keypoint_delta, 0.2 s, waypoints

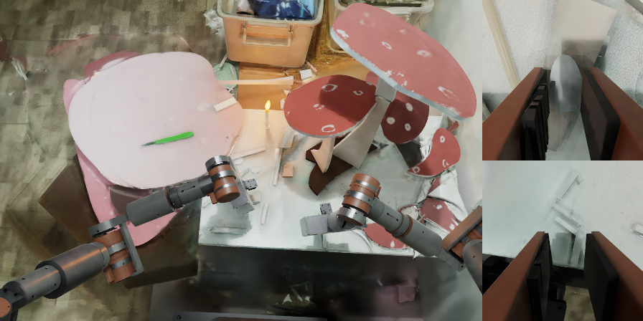R 216 1105 324, -2 98 21, 99 -1 12, 20. L -3 1166 435, 21 97 8, 36 0 -93, 17. Camera 1201, -1 90 43, 100 1 0

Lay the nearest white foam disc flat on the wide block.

R500500500496500500505500501 L500502500504499489497499509
